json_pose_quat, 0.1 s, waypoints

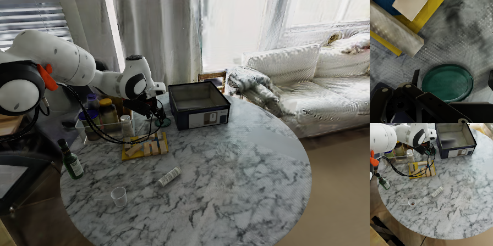R 800 60 37, 18 1 -98, 1 100 1, 89. Camera 230 -571 602, 65 51 -57, 60 -80 -2
{"arm": {"position": [0.800, 0.060, 0.037], "rotation": [0.091, 0.003, 0.996, 0.006], "gripper": 0.089}}

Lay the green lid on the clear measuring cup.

{"arm": {"position": [0.806, 0.056, 0.031], "rotation": [0.101, 0.011, 0.995, 0.000]}}
